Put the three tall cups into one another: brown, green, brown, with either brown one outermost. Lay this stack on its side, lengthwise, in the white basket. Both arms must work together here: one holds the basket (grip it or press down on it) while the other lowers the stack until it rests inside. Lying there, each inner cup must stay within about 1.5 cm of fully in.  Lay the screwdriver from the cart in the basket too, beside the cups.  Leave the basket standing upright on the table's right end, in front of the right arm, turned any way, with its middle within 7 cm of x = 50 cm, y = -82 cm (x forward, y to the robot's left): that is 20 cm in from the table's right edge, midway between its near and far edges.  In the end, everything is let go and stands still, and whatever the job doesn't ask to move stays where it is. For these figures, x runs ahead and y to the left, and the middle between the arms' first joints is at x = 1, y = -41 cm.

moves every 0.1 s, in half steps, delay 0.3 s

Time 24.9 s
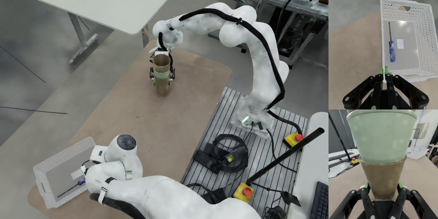C559 R497738432496520402400500505076e583656451 L431748311457589489446484583008e530630245

hold
hold
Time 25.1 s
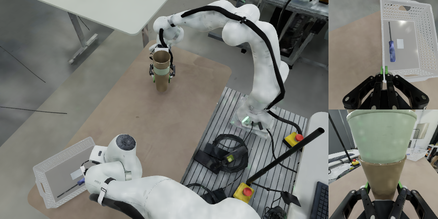C559 R497736432496519402400500505076e585654451 L431748311457590489446484583008e530630245

hold
hold
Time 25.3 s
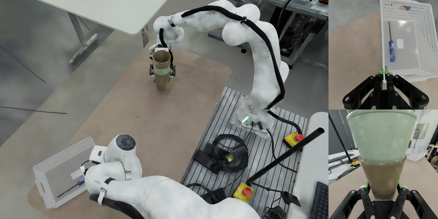C559 R498736432496519402400500505076e585654451 L431748311457590489446484583008e530630245

hold
R503494507504498500490 L506496506500504500492
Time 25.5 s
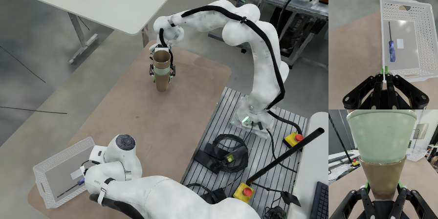C559 R497736432495519402400500505076e585654451 L431748311457590489446484583008e530630245

R505490510511498502490 L508488510500508500492
R515480526525494501490 L518482528500516500492
R522472537536492503490 L523476538501520503492
R527468547545488504490 L538480564501524503492
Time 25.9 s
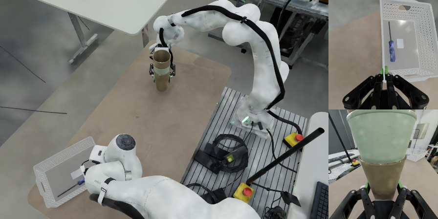C559 R498735433496522403400499504076e586653450 L432748312457590490448485584008e530630245

R529472551547488503490 L549488577501528503492
R530484554547488503490 L553492589502532501492
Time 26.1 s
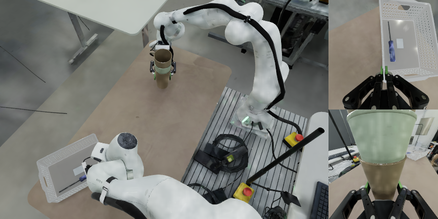C559 R500732437498534406400497501076e589649447 L434746316457590493455485588008e531630245

R531486557547488503490 L548494589500534500492
R531494559547488503490 L547494588500534500492
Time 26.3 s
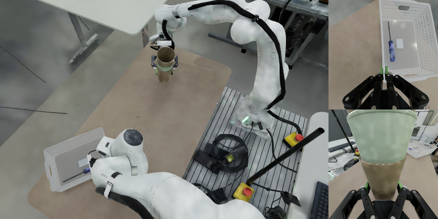C559 R503728443502550413400496496076e593645444 L440746325456590498465485592008e532630245

R533496561548488506490 L550492590502534501492
R535504562548488506490 L550492590502534501492
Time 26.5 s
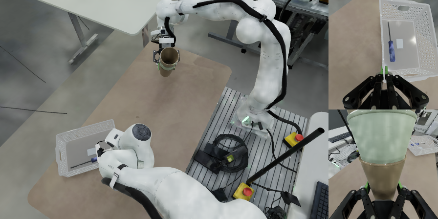C559 R506727449504564424401496491076e597642440 L446746334456590504477485596008e532630247

R536508563548488506490 L548492589502532501492
R534512563546488505490 L547492591500532500492
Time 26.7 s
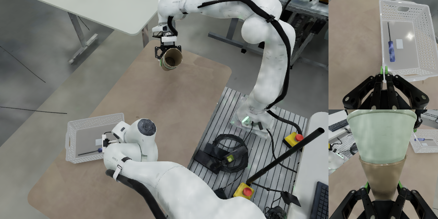C559 R509726457506580440401495484076e602638436 L453746346457590511493485599008e530631249

R534514566547490503490 L549492592501534503492
R535512569549490505490 L549492592502534501492
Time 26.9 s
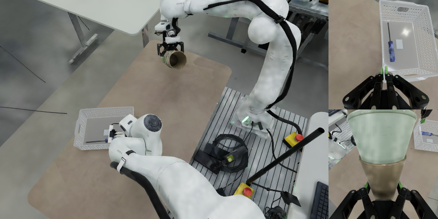C559 R512726462506587451402496480076e606636434 L457746353459590515502484599008e529631251

R534510566548488506490 L549494592502534501492
R535510562546488505490 L547494591500534500492
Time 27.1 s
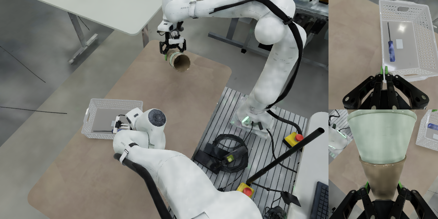C559 R515727469507594467403498476076e610634430 L463746363461590520515485598008e527632255

R533512561545490504490 L550492590500534500492
R524508548536492503490 L552492591502534501492
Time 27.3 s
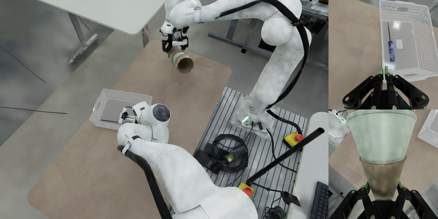C559 R519728476505599484404501471076e615632427 L469746372464590525528484595008e524634258

R518506535526494504490 L549492592502534501492
R510502522515496502490 L549492592502534501492
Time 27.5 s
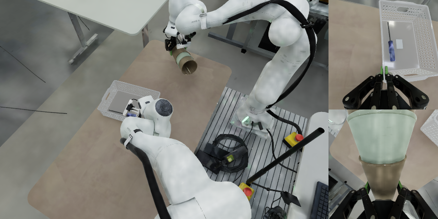C559 R522729483504600501405504468076e620631425 L475746382468590530540485590008e522635262

R506502513509498501490 L550492594500534500492
R502500504 L551492593500534500492
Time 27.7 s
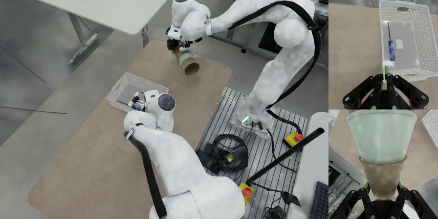C559 R524730487503599511406506466076e623630423 L482746393473590535554484583008e518638268

L551492593500534500492
L549492592502534501492
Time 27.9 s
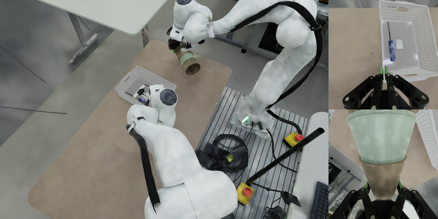C559 R525730488503599513406507466076e624630423 L486746401476590538562484577008e516641271

L551490593500532500492
L550490590500532500492
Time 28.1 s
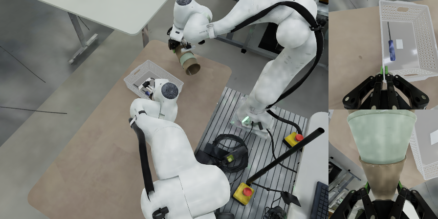C559 R525730488503599514406507466076e624630423 L492746410482590540571484568008e514645277

L548488586499532502492
L541490575502526501492
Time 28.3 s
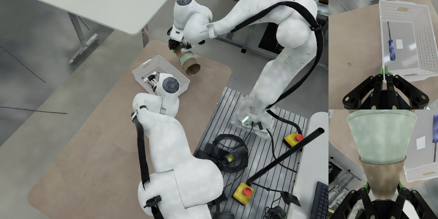C559 R525730488502599514406507466076e624630423 L498747419487590542579484559008e511649282

L536490567500522500492
L523496547500518500492
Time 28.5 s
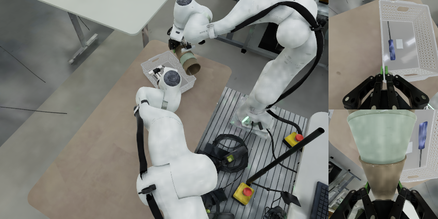C559 R525730488502599514406507466076e624630423 L503747428492590543586484549008e510655288

L512502531500514500492
L503504514502510501492
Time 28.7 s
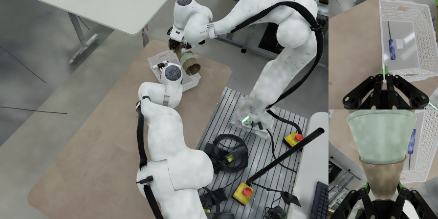C559 R525730488502599514406507466076e624630423 L508747435495590544590484541008e509660292

L503502507502508501492
hold
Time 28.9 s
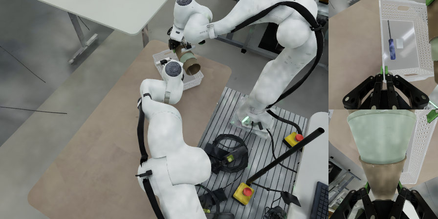C559 R525730488502599514406507466076e624630423 L509748438498590544592484537008e508663295

hold
hold
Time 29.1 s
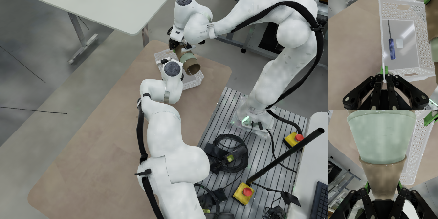C559 R525730488502599514406507466076e624630423 L509748439498590545593485534008e508664295

hold
R496516500
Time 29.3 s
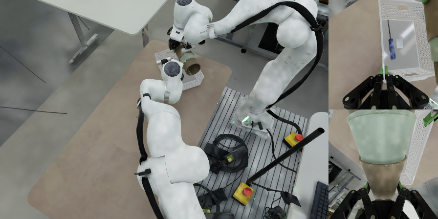C559 R525730488502599514406507466076e624630423 L509748439499590545593485534008e508664295

R493532500
R488558500500498500490
R486570500500496500490
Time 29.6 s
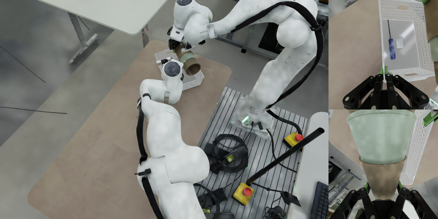C559 R525730488502599514406507466076e624630423 L509748439499590545593485534008e508664295

R488574500
R493570500
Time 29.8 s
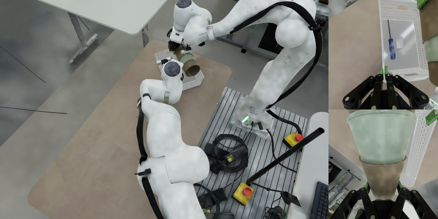C559 R524736488502599514406507466076e621631424 L509748439499590545593485534008e508664295

R497562501
R497558501
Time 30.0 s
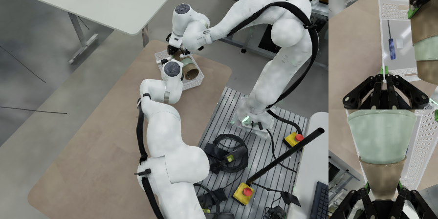C559 R523744488502599514407507464076e618631426 L509748439499590545593485534008e508664295

R496542502
R496530502
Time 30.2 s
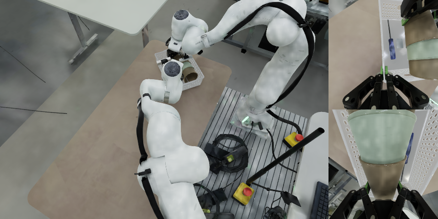C559 R523752488502599514407507464076e614632428 L509748439499590545593485534008e508664295

R499520502
R500520500
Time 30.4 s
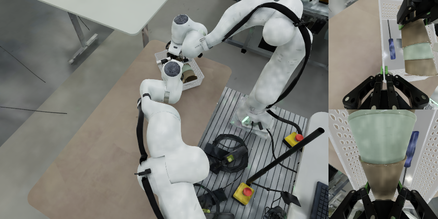C559 R522756488502599514407507464076e613633429 L509748439499590545593485534008e508664295

R499512502
R499510502
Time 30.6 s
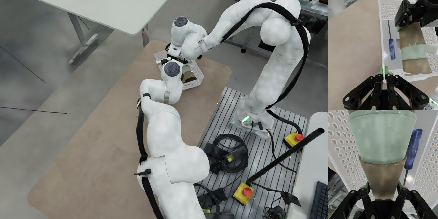C559 R522758488502599514407507464076e611633429 L509748439499590545593485534008e508664295

R500510500
R500510500
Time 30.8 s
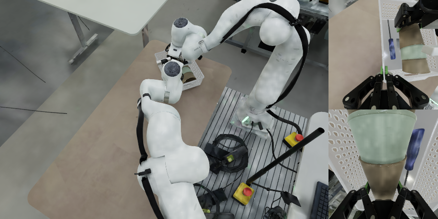C559 R522758488502599514407507464076e611633429 L509748439499590545593485534008e508664295

R500510500
R500510500
R500510500
R500510500
R500508500500500500514
R500508500500500500508
R500508500500500500508
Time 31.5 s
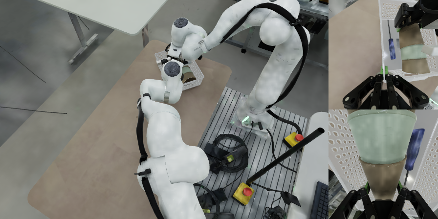C559 R522758488502599514407507464076e611633429 L509748439499590545593485534008e508664295

R499506502
R498482499 L500498500500500500524
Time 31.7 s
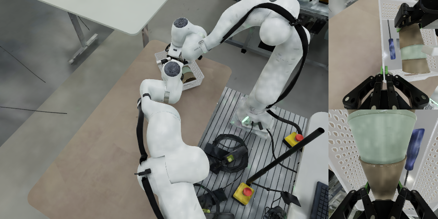C559 R522758488502599514407507464080e611633430 L509748439499590545593485534008e508664295

R498464496 L500498500500500500524
R502444489 L500498500500500500523
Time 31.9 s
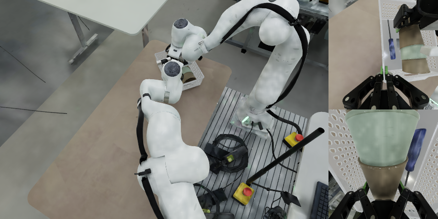C559 R522759488502599514407507464083e611634430 L509748439499590545593485534008e508664295

R501436487 L498492499500500500514
R501414484 L497470489500500500505
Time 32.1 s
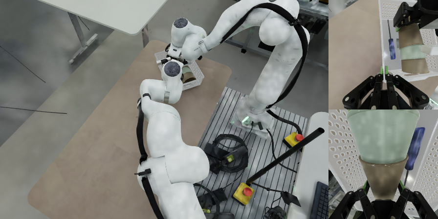C559 R522756488502599515407507464083e612633429 L510749439499590544593485534018e508664296

R499398483 L498456477
R501406484 L500432462
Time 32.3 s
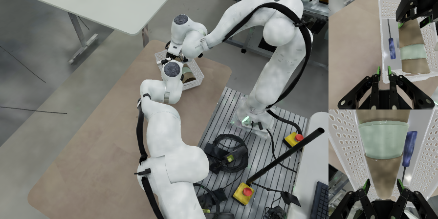C559 R522749487502599515407507465083e616632427 L510748440499589545593484534032e508664295

R501426484 L503424457
R499460490 L503440464
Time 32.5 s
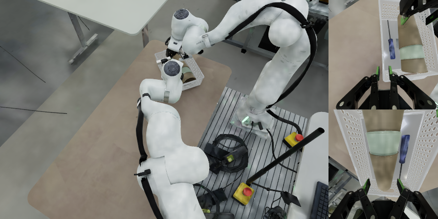C559 R522738486501599515407507465083e620631424 L509744438499589545593484534032e508661293

R500474493 L501464475
R500490496 L502492489
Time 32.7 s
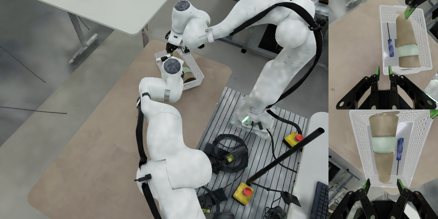C559 R522729484502599515407507465083e624630422 L509734433499590545593485534032e509655288

R500496496
hold
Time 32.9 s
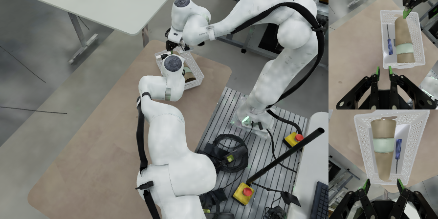C559 R521727484502599515407507465083e624630422 L510732431499590544593485534032e510653286

hold
hold
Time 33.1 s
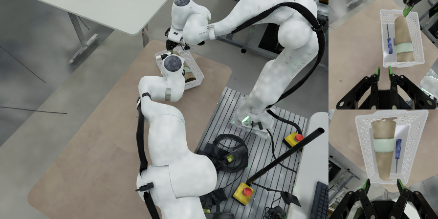C559 R521727484502599515407507465083e624630422 L509732431499590544593485534032e510653286

hold
hold
hold
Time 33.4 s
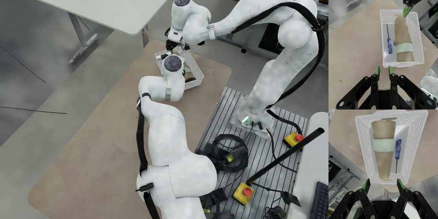C559 R521727484502599515407507465083e624630422 L510731431499590544593485534032e510653286

hold
hold
